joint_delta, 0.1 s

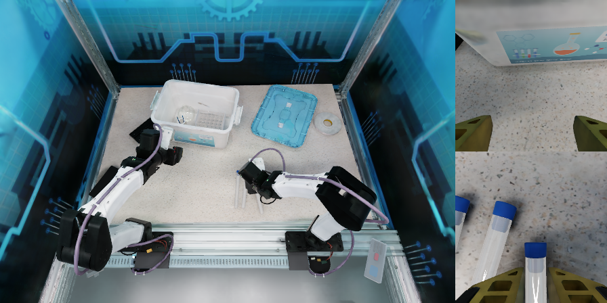R joints 51 89 36 -14 19 38, 232 -106 13, 48 8 -87, 17 -99 0, 14. L joints -13 67 38 -17 0 0, 320 227 132, 68 -16 -71, -23 -97 0, 58. Camera -165 2 959, 50 0 -87, 0 -100 0

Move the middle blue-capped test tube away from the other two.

R501459524414501501494 L500500500500500500499
